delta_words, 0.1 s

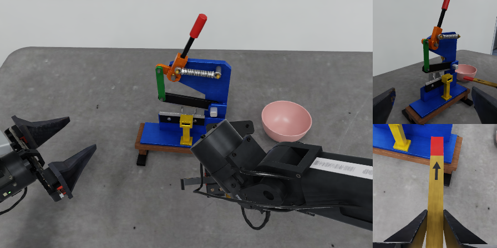R 74 500 331, -5 78 62, 100 -1 10, 16. L -181 407 343, 73 -1 68, 68 -1 -73, 80. Camera 618, 0 74 67, 100 0 0

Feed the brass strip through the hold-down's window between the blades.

R left 61 up 9 near 12 tipaway 1 cw 9 tipleft 1 close 16 L right 0 open 1
